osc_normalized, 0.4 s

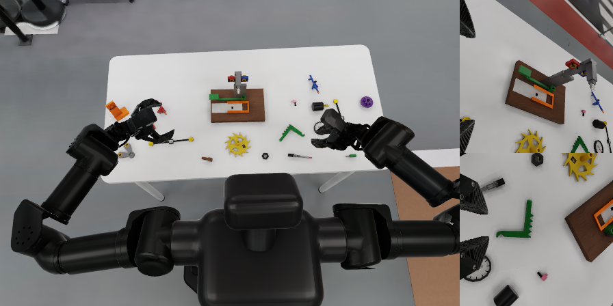R 392 -268 124, 35 36 -86, 82 -57 10, 29. L 452 271 199, 51 -57 -64, -85 -41 -32, 95. Camera -24 57 1250, 30 0 -95, -2 -100 -1

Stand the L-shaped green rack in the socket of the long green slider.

[0.117, 0.056, -0.163, 0.041, 0.040, -0.064, 0.39, 0.095, -0.112, -0.128, -0.090, 0.042, 0.002, -1.00]
